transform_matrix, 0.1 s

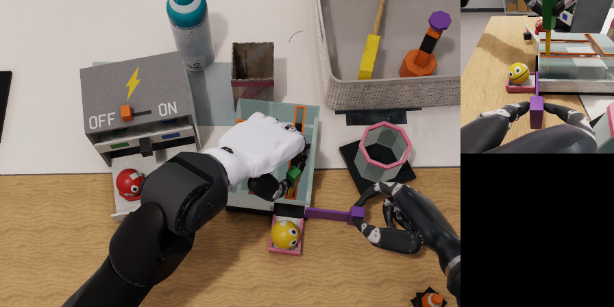R 432 -131 65, 12 90 -43, 99 -13 2, 15, tips -16 97 167, -15 138 176, -33 104 137, -39 104 115, -53 104 115. L 457 -37 147, -34 -48 -81, 76 -65 7, 14, tips 42 112 146, 41 156 144, 50 117 106, 63 116 91, 86 113 82. Camera 192 -1 876, 38 6 -92, 2 -100 -6
right matrix: 0.036 0.992 0.124 0.432 0.425 -0.127 0.896 -0.131 0.905 0.020 -0.426 0.065; gripper: 0.015; thumb: -0.016 0.097 0.167; index: -0.015 0.138 0.176; middle: -0.033 0.104 0.137; ring: -0.039 0.104 0.115; little: -0.053 0.104 0.115
left matrix: 0.559 0.758 -0.337 0.457 0.589 -0.649 -0.481 -0.037 -0.583 0.070 -0.809 0.147; gripper: 0.014; thumb: 0.042 0.112 0.146; index: 0.041 0.156 0.144; middle: 0.050 0.117 0.106; ring: 0.063 0.116 0.091; little: 0.086 0.113 0.082

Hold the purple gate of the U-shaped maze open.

right gripper: 0.007
left matrix: 0.560 0.755 -0.341 0.458 0.587 -0.652 -0.479 -0.038 -0.584 0.068 -0.809 0.150; gripper: 0.003; middle: 0.050 0.117 0.107
